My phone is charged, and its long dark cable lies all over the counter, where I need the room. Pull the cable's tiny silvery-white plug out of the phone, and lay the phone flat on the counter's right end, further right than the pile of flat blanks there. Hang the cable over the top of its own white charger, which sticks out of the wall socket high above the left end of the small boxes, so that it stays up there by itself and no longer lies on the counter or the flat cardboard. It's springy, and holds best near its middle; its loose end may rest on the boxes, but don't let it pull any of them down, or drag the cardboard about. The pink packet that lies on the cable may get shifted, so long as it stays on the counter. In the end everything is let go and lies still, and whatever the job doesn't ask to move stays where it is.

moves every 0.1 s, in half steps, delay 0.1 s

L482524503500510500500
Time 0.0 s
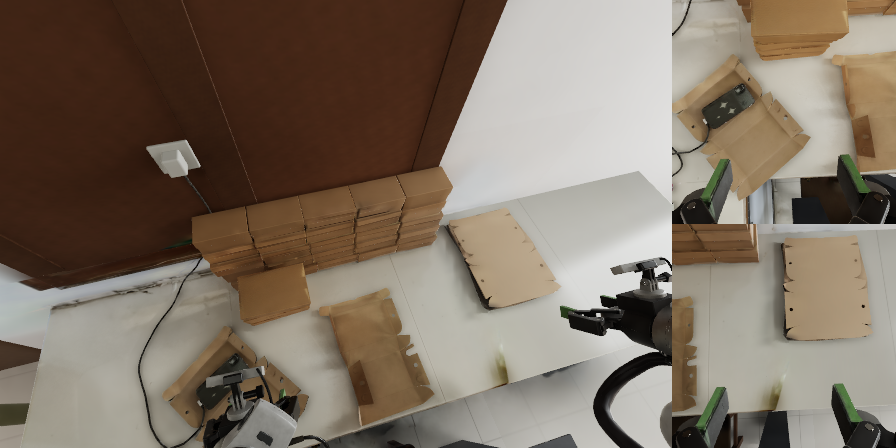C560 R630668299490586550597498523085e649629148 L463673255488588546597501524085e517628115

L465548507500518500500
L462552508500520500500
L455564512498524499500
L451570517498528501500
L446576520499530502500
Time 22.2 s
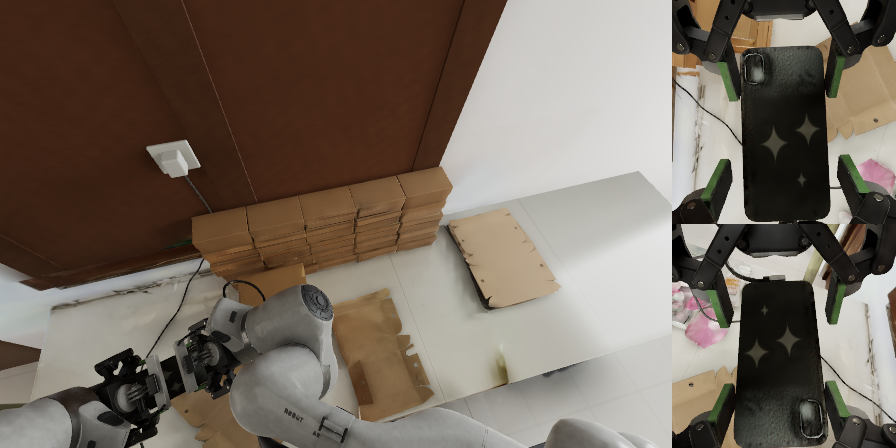C560 R425679268423560479457475587075e575629220 L414673262511593534544526414085e474612140

R500490500
R500488500
R501490498
R502492499
R502494499
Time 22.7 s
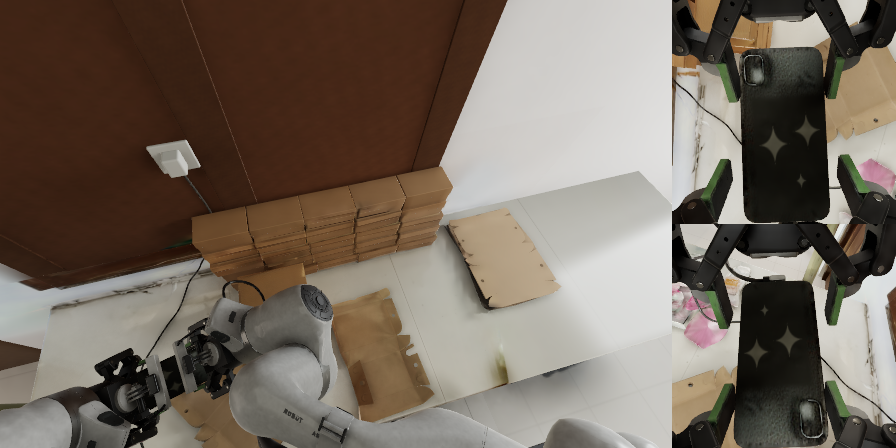C560 R424678268423560479457475586075e575629220 L414673262511593534544526414085e474612140

R502496499
R502496499 L493478488497498495500
R502496499 L484452475496496491500
R502498499 L477450473491488479460
L469454477488480468460
L465470484482476460460
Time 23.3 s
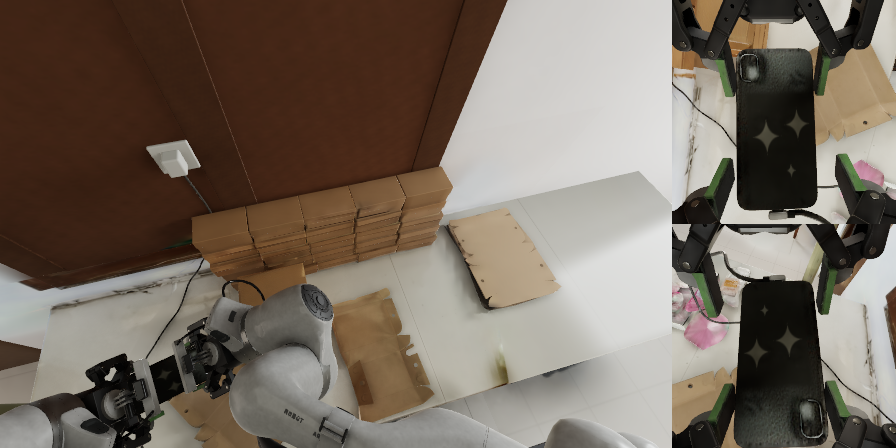C560 R424677268422560479457475587075e575628220 L414668257519592533548520415072e473612141

L464480494479472457460
L464482502475470456467
L465478505475470457476
L464474502472470459485
L463472500472470459495
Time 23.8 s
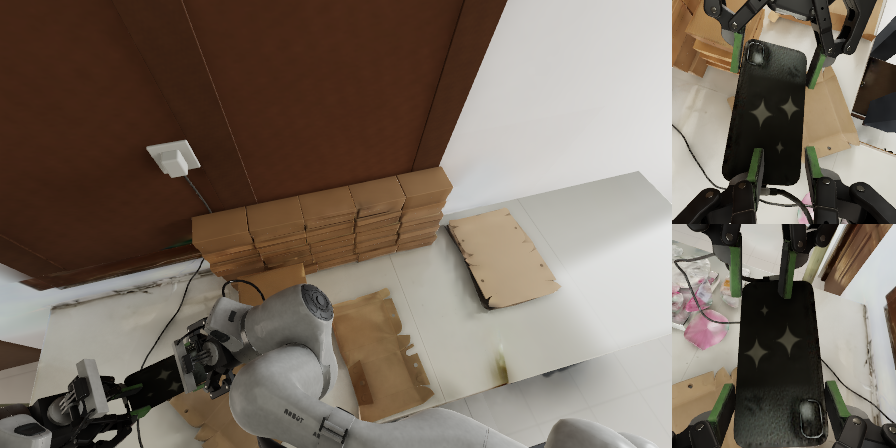C560 R424677268422560479457475587075e575628220 L410667254544585529562494422029e466611151

L463470498474470459500
L466470496474470459500
L468470495475468457500
L470472496477468456500
L471476498478468452500
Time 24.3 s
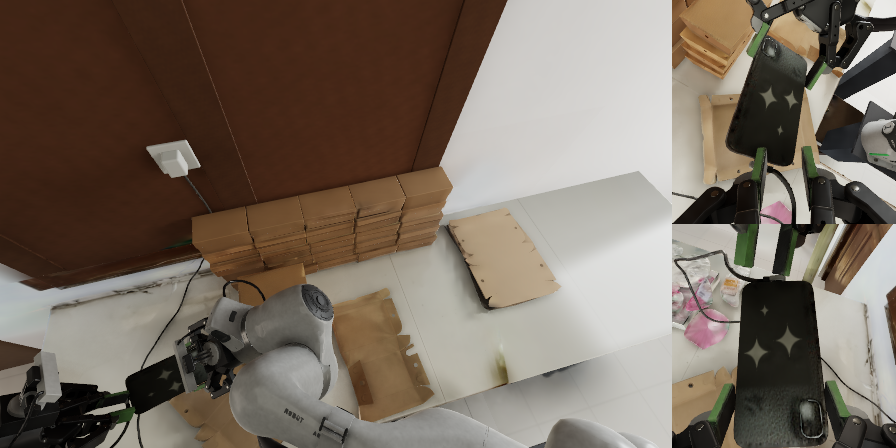C560 R425677268423560479457475587075e575628220 L406665252561575525569467435029e456614160

L471482500481470451500
L472488504481470449500
L471494506481470449500
L473498509479470448500
L474500511479470448500
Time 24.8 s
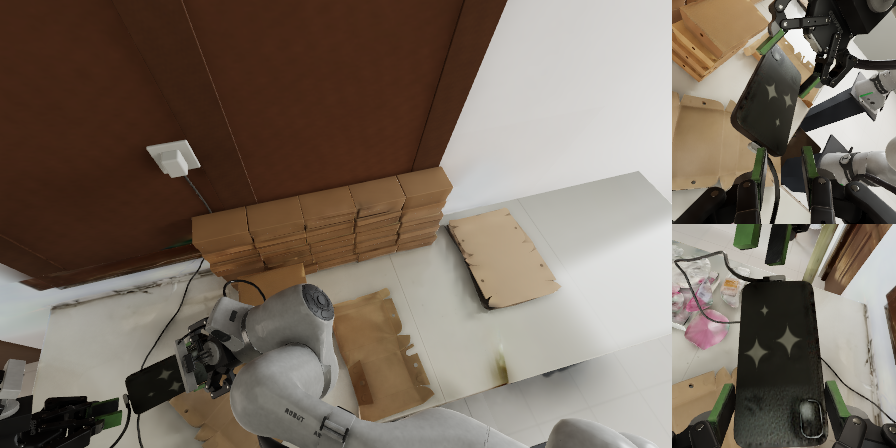C560 R425677268423560479457475587075e575628220 L403664250576558530564441452029e445623160

L474502511479472450500
L475504514477472450500
L474504511477472450500
L476504512478474452500
L478502510481480463500
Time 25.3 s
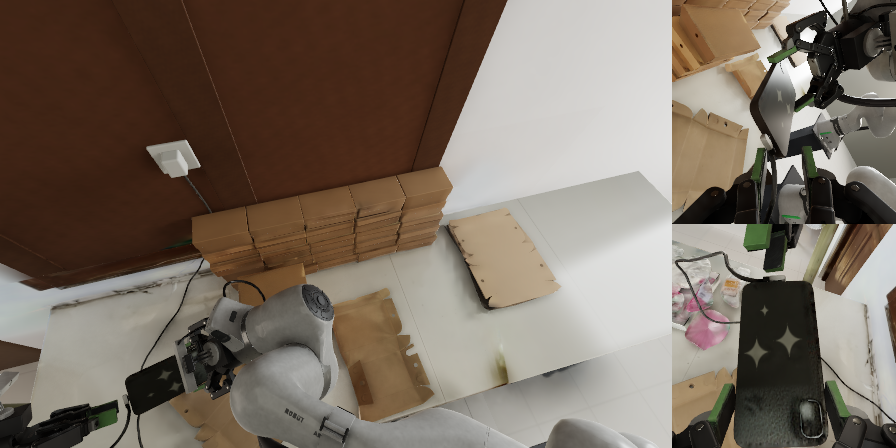C560 R425677268423560479457475587075e575628220 L400667250585536539549419468029e438631157

L478502510483482466500
L480504511481480463500
L484504512482482470500
L485508510482484470500
L487508511483484472500
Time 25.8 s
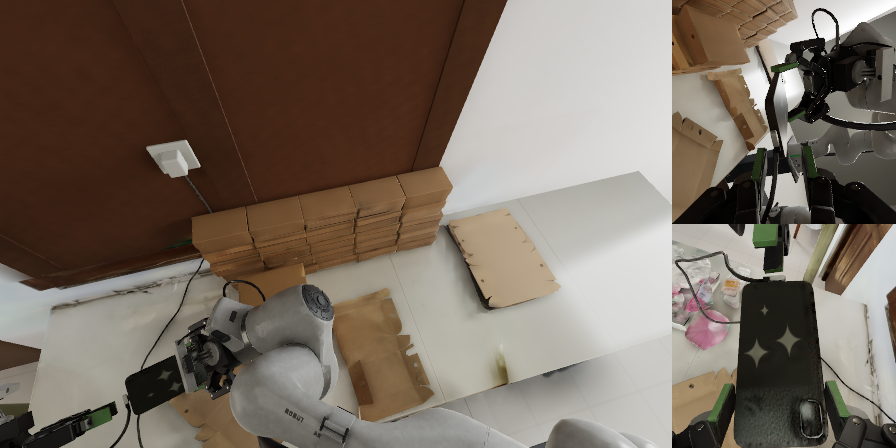C560 R425677268423560479457475587075e575628220 L398668250587522545535409478029e435636155

L487506511485486479500
L488504511489490487500
L488504511490492493500
L490502512491492495500
L490502512490492497500
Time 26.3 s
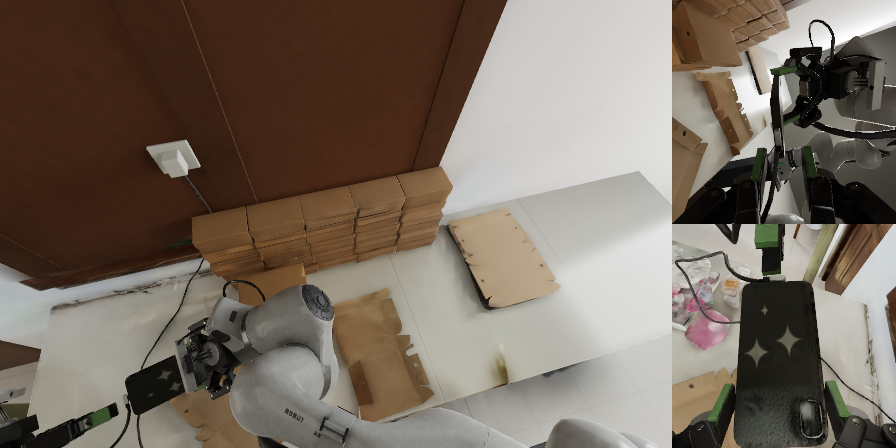C560 R425677268423560479457475587075e575628220 L398668250587516546528406481029e434638154

L490502512492492498500
L491502510494494498500
L494502507496496499500
L497502503
hold
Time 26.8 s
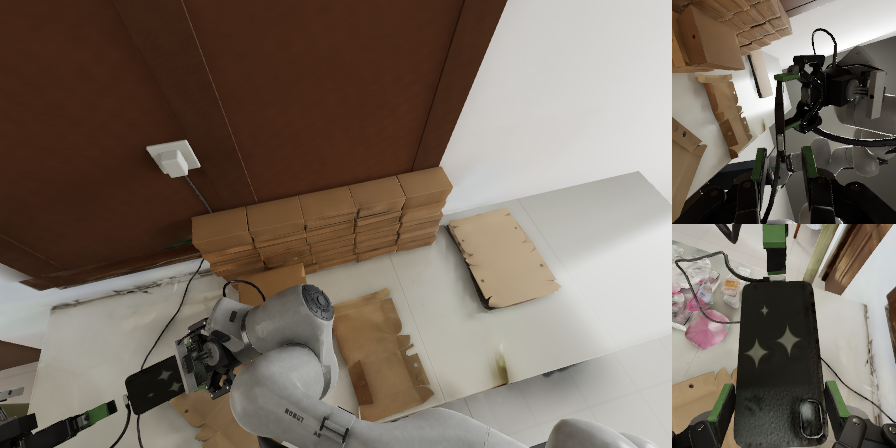C560 R425677268423560479457475587075e575628220 L397668251586516549527405485029e434638154

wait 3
L511504505501502498500
L516508509
L521510512502502494500
L516508511
L516506509
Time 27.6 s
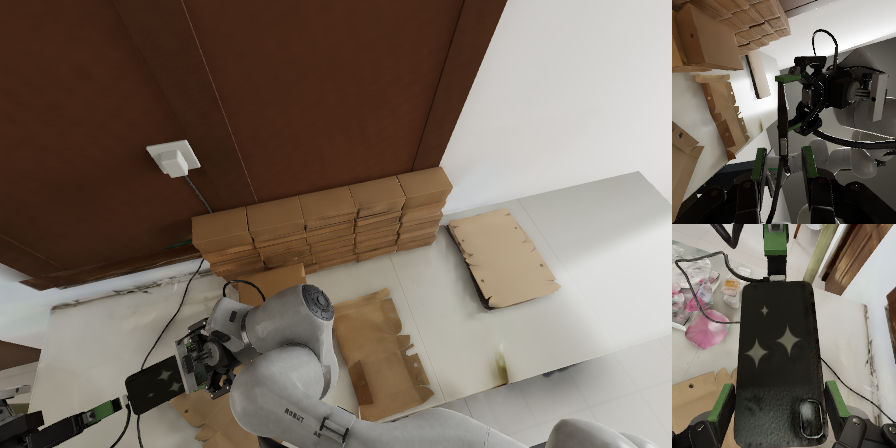C560 R425677268423559479457475587075e575628220 L399669253586514548524404485029e434638154

L515504506
L513502506
L515500504
L517500505
L515498504
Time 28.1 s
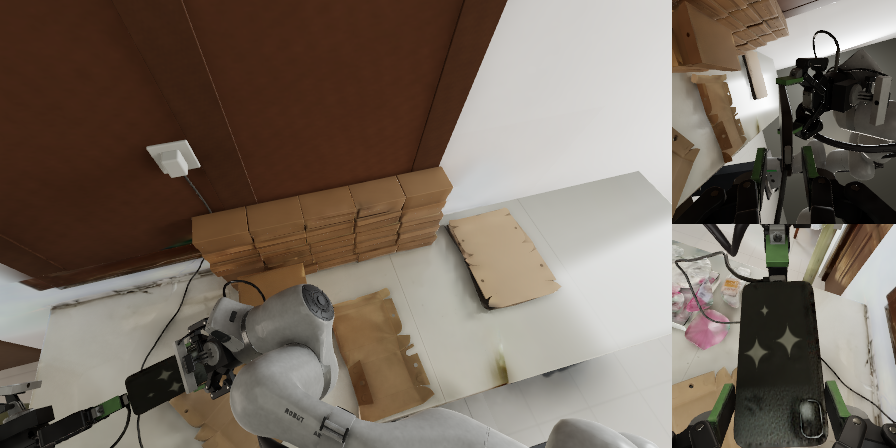C560 R425677268423559479457475587075e575628220 L401671254587513548522404486029e434637154

L512498501
L509496498
L507496496505502504500
L505496495505502504500
L504496495505502504500
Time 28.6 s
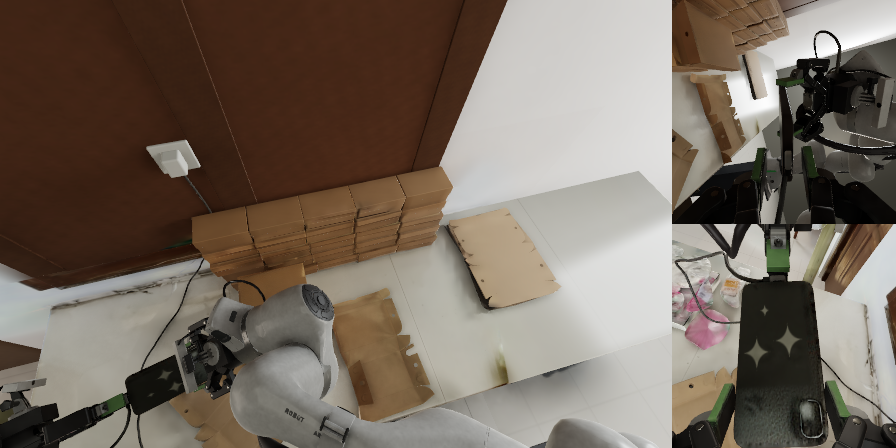C560 R425677268423559479457475587075e575628220 L402670255587513548522404486029e435637154

L503500497
hold
L502504499
hold
hold
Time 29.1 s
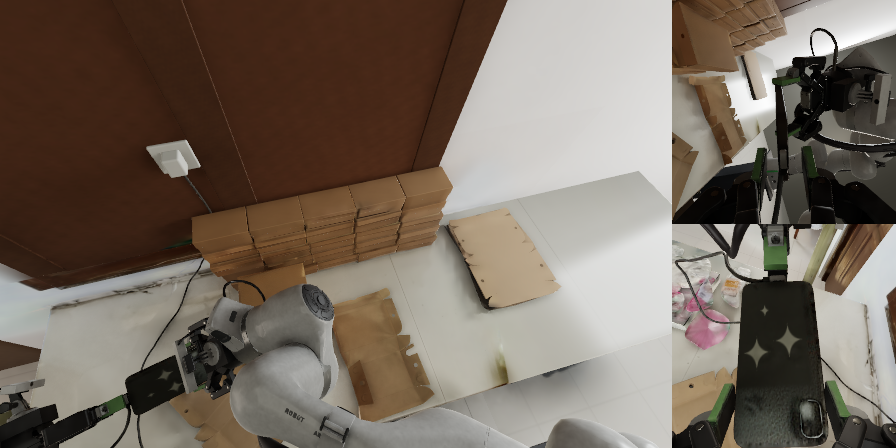C560 R425677268423560479457475587075e575628220 L402670255587513548523404483029e435636153

hold
hold
hold
hold
hold
hold
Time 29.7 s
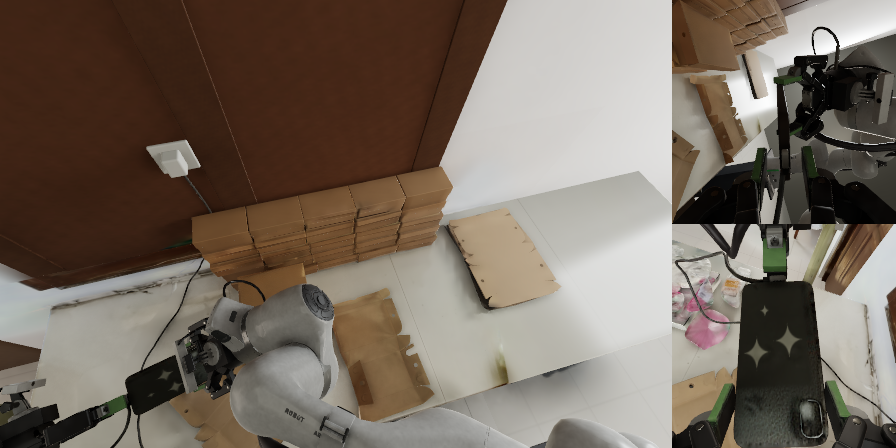C560 R425677268423560479457475587075e575628220 L403670254587513548524404484029e435636153

hold
L498498501500500500470
L498498501500500500470
L498498499500500500473
L498500499500500500483
L498498499500500500492
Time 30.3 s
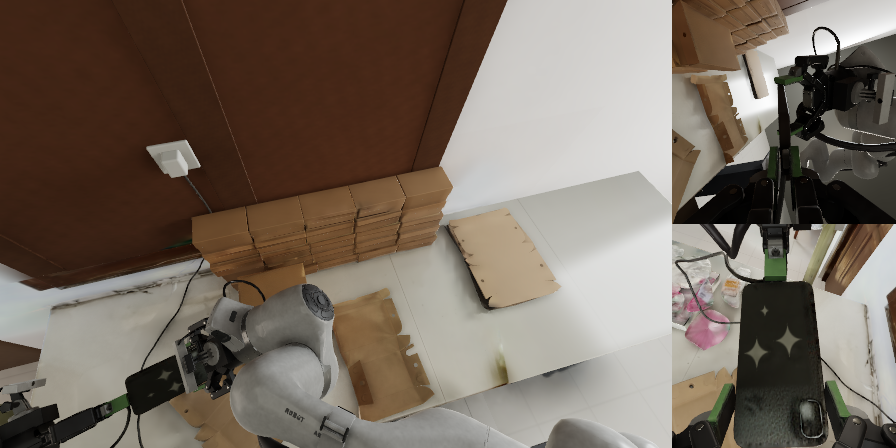C560 R425677268422559479457475587075e575628220 L403670255587514548524404484006e435636153

L498498499500500500493
L498498499500500500493
L498498499500500500493
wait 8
L489498495
L478496490
L469494485
L462494481
R529504521501506498490 L437494474499496496494
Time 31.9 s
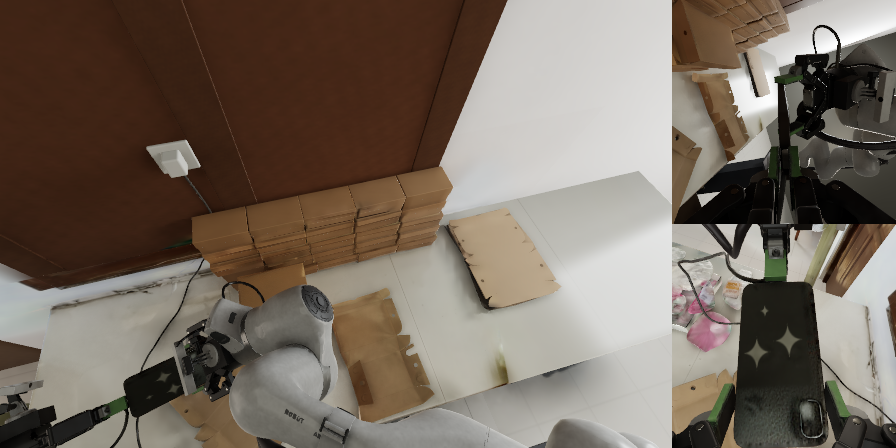C560 R424677267422559478456475587075e576627220 L402670253587515547525405484006e434638153

R559508540499512498490 L412496467499494496494
R572510547499514496490 L407498467497494495494
R584504549499518498490 L416522482494490492494
R589498544498520499490 L426544504492484491494
R594500543498522499490 L431560518488480490494
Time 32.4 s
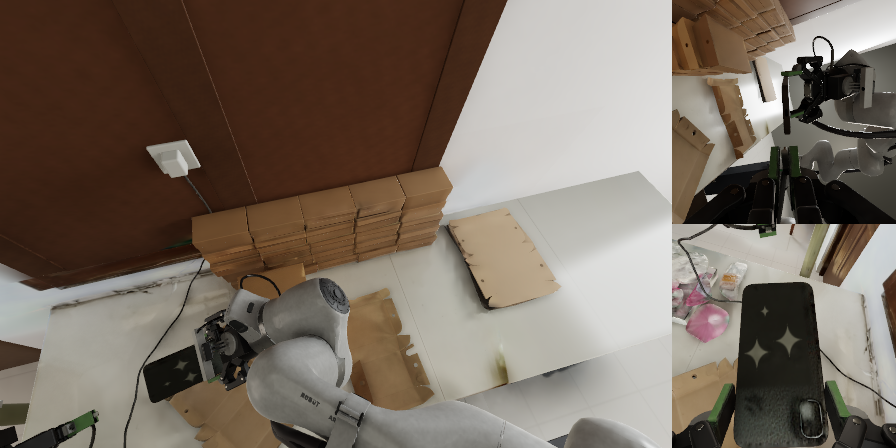C560 R434678274422560482462478590075e581623221 L387670247583516554527405487006e431643153

R578500533498518499490 L446552522490482493494
R580500533498518499490 L445554524488480492494
R583500536498520499490 L442556527487476494494
R589500544498522499490 L435564529485472494494
R575498536498518499490 L449554525487478494494
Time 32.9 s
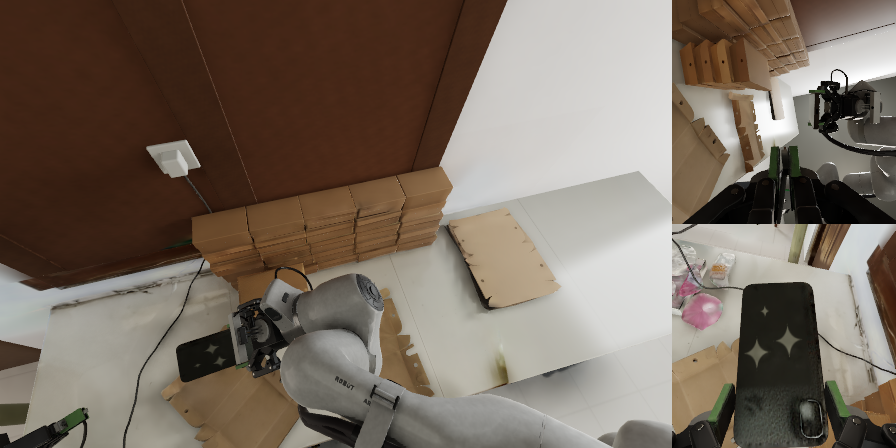C560 R448679281421561488470481594075e590615220 L376680249574518565527404496006e429648152

R579496537498518499490 L449558525487478494494
R582496542498520499490 L447562526485476494494
R590498549498522499490 L439570531485472494494
R576496540500520500490 L455558527487478494494
R578494541500520500490 L455562527487476494494
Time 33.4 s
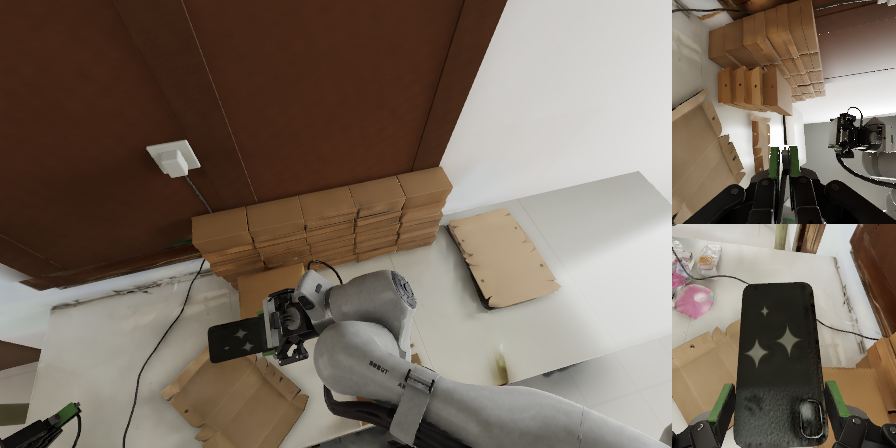C560 R462680287421561494479484596075e599610220 L364690252562522575526404507006e428650152

R581494544500520500490 L453566526485474494494
R588494550499522498490 L446572528483472493494
R575494544499518498490 L462560524487478494494
R577494545499520498490 L459564526488478492494
R581494546499522498490 L455568527486476492494
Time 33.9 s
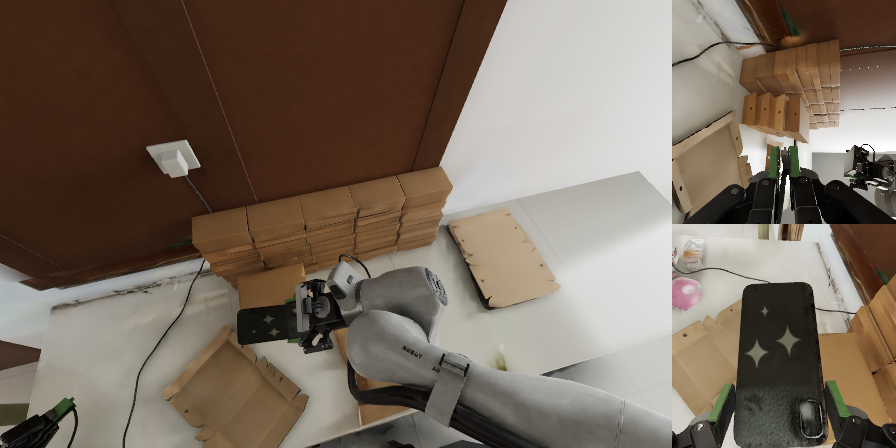C560 R475681294421562499488486598075e608606220 L354699254549527583523404517006e427652152

R590494550499524498490 L446576528485472494494
R575494544499520498490 L459564526488476492494
R579492545497520497490 L459564526488476492494
R582492548497522497490 L455566527486474492494
R589492552497524497490 L449574527485470494494
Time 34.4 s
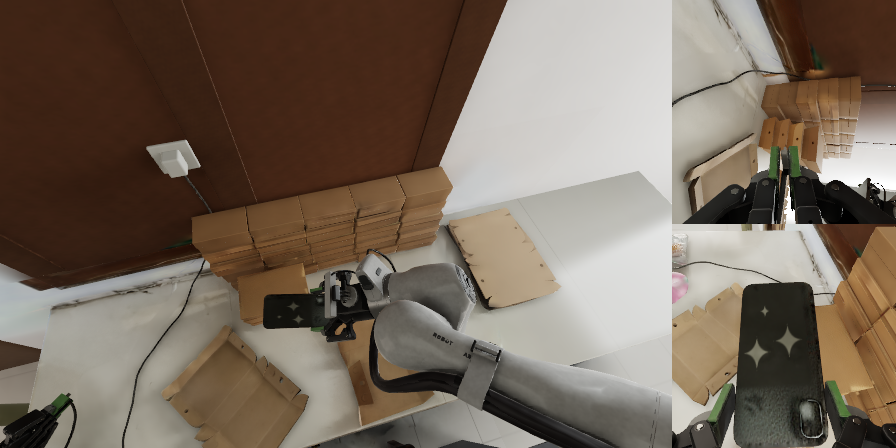C560 R488682301422562506497487599075e616604221 L343709257535532588518406527006e426654153

R574490546497522497490 L462562524488476492494
R577490545497522497490 L461564526488476492494
R580490548497524497490 L455568527488474492494
R589492552497526497490 L446574528488470492494
R574490546497522497490 L459564526490476493494
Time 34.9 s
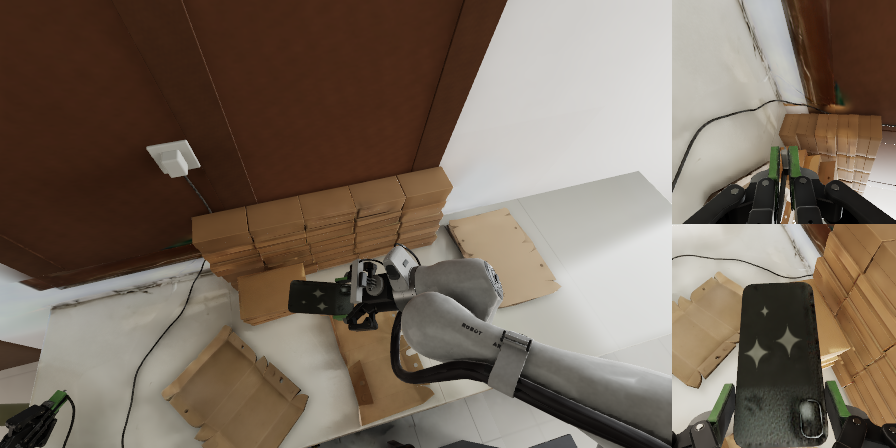C560 R502683308424564512507490599075e624602221 L333719259520539590512408537006e425656155

R576490547496522499490 L457566525490476493494
R580490548496522499490 L451568526490472493494
R589494552497524497490 L440574527488468492494
R574492546499522498490 L454562524490474493494
R577492545498522499490 L451564526490474493494
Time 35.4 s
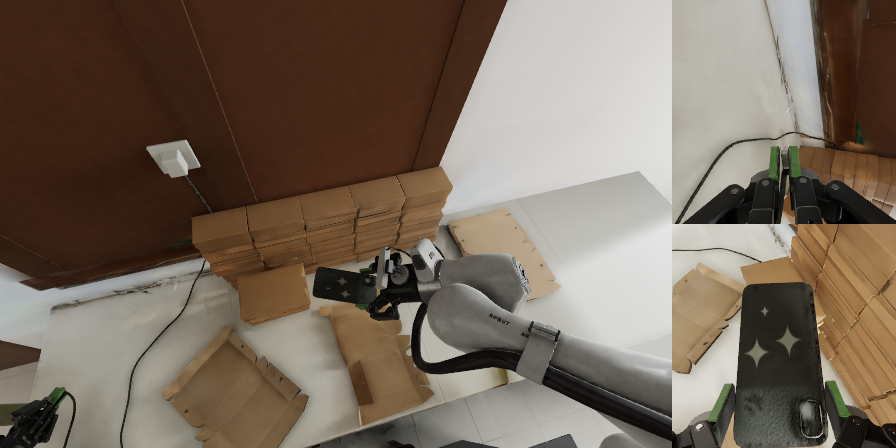C560 R516684314426565517516492598075e631601220 L323730262505545589505411545006e423660159

R581492546498524499490 L445566526490472493494
R590494550498526499490 L437574526490468493494
R577492545498522499490 L449564525491474493494
R579494543498522499490 L456566523493478494494
R583494544498524499490 L462566518493478494494
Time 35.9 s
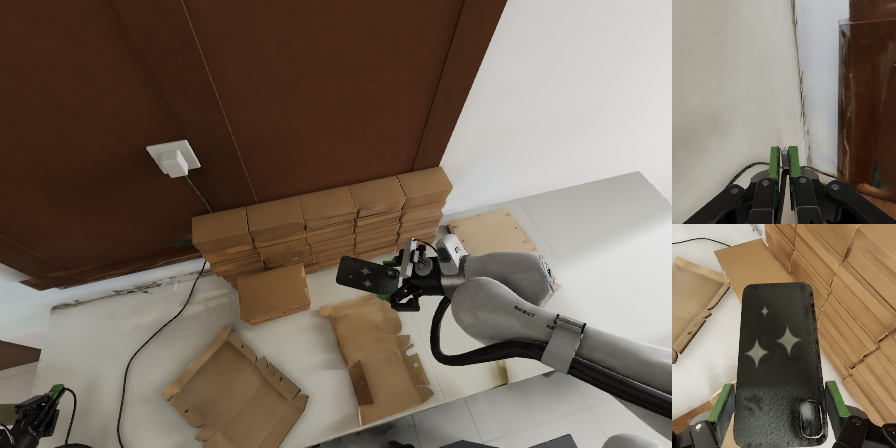C560 R529685320428566523525494597075e637601219 L314739264492550586496413550006e421664164

R593498547499526498490 L459570513491478493494
R578494541498522499490 L470560512493482494494
R580496541498522499490 L474562511493484496494
R584496543498524499490 L476566510493484496494
R593500547498526499490 L477572508493482496494
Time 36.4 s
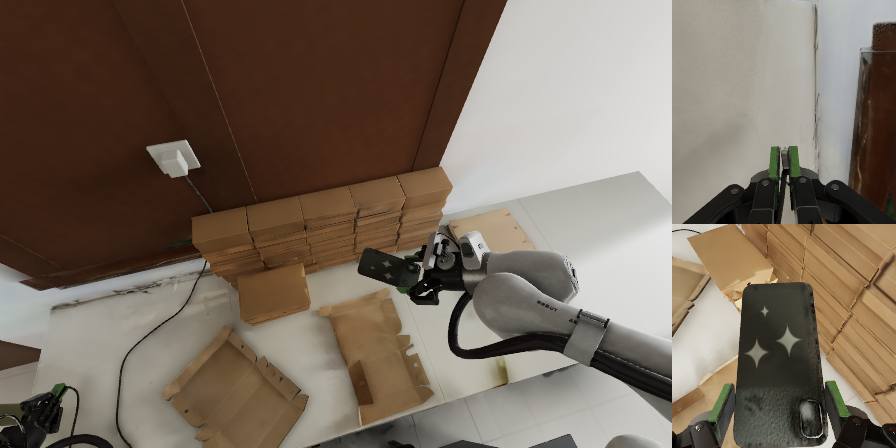C560 R543688325432567528534496594075e643601217 L309748265484553583490415552006e419669168

R578496541498522499490 L481562507495486496494
R580498539498522499490 L483562508495486496494
R585498539498524499490 L483562508495486496494
R594502541498526499490 L484566506493486496494
R579498537500522500490 L487558509495488496494
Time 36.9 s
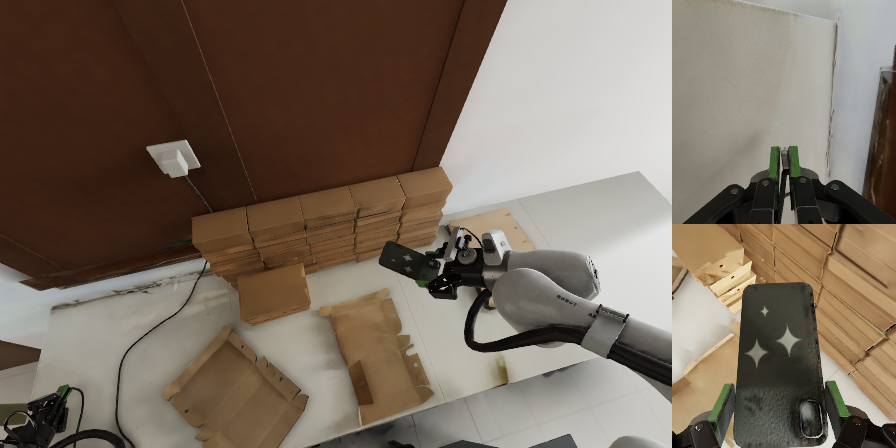C560 R558691330435569533543498590075e647601215 L306757264478555580486417554006e419673171

R583500538500522500490 L491544510495492496494
R587500537500524500490 L493530509497494497494
R597504540501526498490 L496522507
R581500536501522498490 L498520508
R584502534500522500490 L500520508497498497524
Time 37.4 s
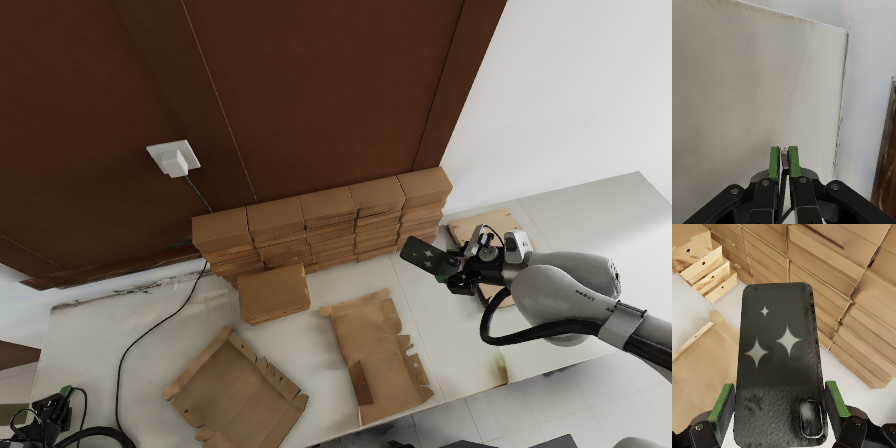C560 R572694333439570538552499585075e650602214 L305760264476556579484417554006e418676173

R586502535500524500490 L500520508497498497524
R597506538500526500490 L500518508496498499523
R582502534502522499490 L498514506498498499514
R586504533502520499490 L499508502498498499505
R589506532502520499490
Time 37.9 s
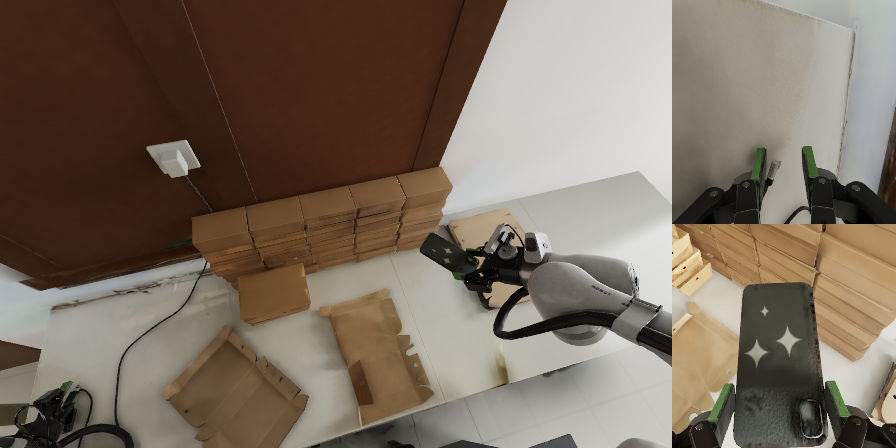C560 R585698336443571542560501580075e653602212 L305762266476557578483418555030e418677174

R601510533502522499490
R587506531505518497490
R589506530505518497490 L505480489
R592508528505520497490 L508462479
R601512531505522497490 L515442471500502500500
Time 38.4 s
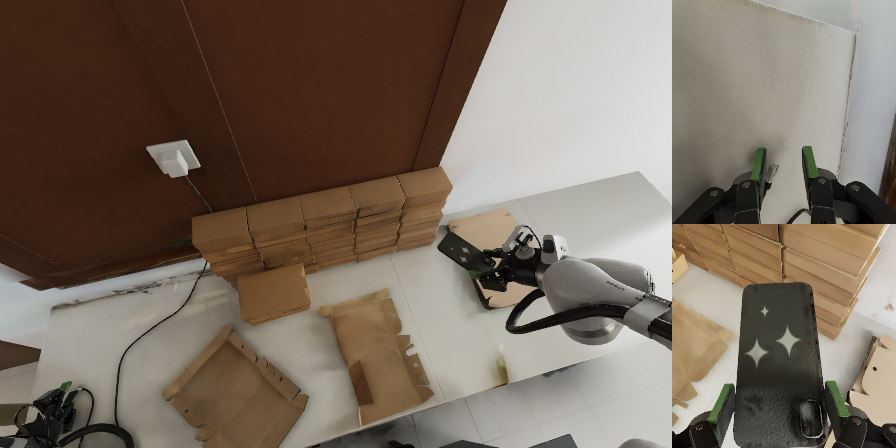C560 R599703338448572546567501574075e655603212 L304762265475558578482418555030e418676174

R585506528504518499490 L518442472
R588508527504518499490 L532450476496512501500
R592510526504520499490 L547462482491522504500
R602514527504522499490 L556470487486528504500
R588510527507520498490 L553476490489526503500
